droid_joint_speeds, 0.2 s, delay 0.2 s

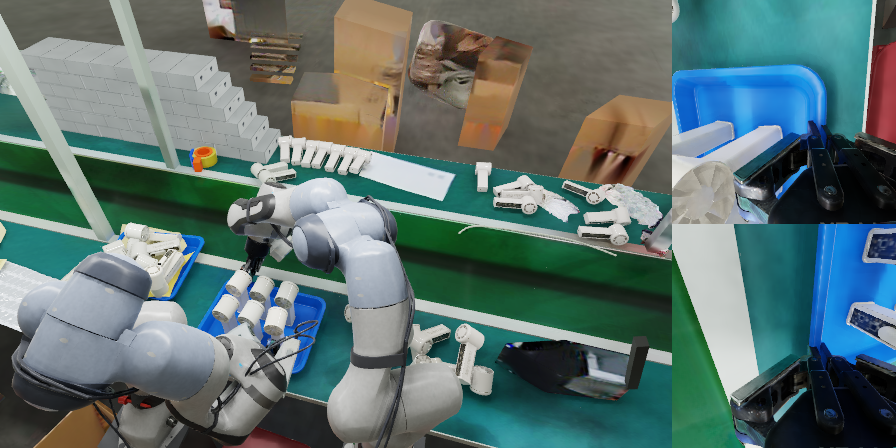R joints 29 42 18 -96 18 127 -55, 391 222 39, -41 21 -89, -91 2 42, 7. L joints 24 -26 -119 -156 -157 188 -29, 143 29 36, 42 -12 -90, -91 2 -42, 7. Camera -353 -268 1128, 69 18 -70, 26 -97 0

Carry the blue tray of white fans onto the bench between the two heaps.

[0.00, 0.00, 0.00, 0.00, 0.00, 0.00, 0.00, 1.00, -0.03, -0.01, -0.06, -0.04, 0.22, -0.02, -0.31, 1.00]
